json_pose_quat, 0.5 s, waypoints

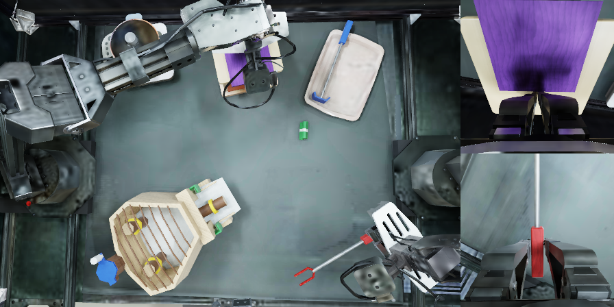R -121 -272 124, -8 13 -99, 86 51 0, 14. L 315 -4 125, 34 6 -94, -22 97 -2, 0. Camera -1 5 702, 9 3 -100, 0 -100 -3
{"right": {"position": [-0.121, -0.272, 0.124], "rotation": [0.070, -0.493, -0.866, -0.038], "gripper": 0.014}, "left": {"position": [0.315, -0.004, 0.125], "rotation": [0.176, -0.113, 0.978, 0.012], "gripper": 0.000}}

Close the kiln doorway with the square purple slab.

{"right": {"rotation": [0.071, -0.493, -0.866, -0.038], "gripper": 0.000}, "left": {"position": [0.300, -0.009, 0.135], "rotation": [0.173, -0.108, 0.979, 0.006]}}
